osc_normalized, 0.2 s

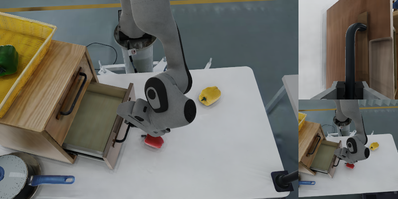R 599 -44 132, -22 -69 -69, -24 -65 72, 11. Camera 981 12 997, -48 2 -88, 9 100 -2

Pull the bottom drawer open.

[0.001, -0.002, 0.000, 0.000, 0.000, 0.000, 0.79]
